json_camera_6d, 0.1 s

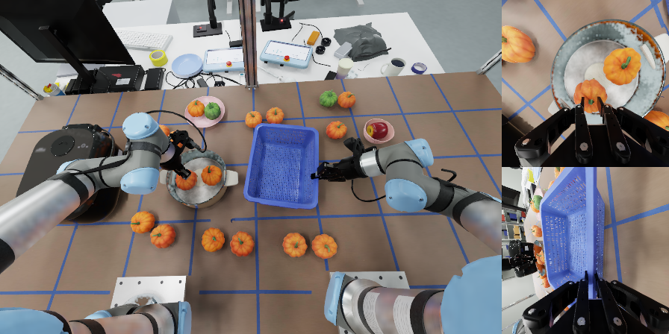R 239 36 747, -62 24 74, 77 37 52, 14. L -262 29 779, 5 43 90, 81 51 -29, 29. Camera 806, -5 -43 -90
{"right": {"position": [0.239, 0.036, 0.747], "rotation": [0.148, -0.896, 0.419, 0.767, 0.372, 0.523], "gripper": 0.014}, "left": {"position": [-0.262, 0.029, 0.779], "rotation": [0.582, -0.746, 0.323, 0.812, 0.509, -0.287], "gripper": 0.029}}

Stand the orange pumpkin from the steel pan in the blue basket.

{"right": {"position": [0.239, 0.036, 0.747], "rotation": [0.147, -0.897, 0.418, 0.768, 0.370, 0.523], "gripper": 0.000}, "left": {"position": [-0.261, 0.030, 0.781], "rotation": [0.584, -0.745, 0.322, 0.810, 0.511, -0.288], "gripper": 0.029}}
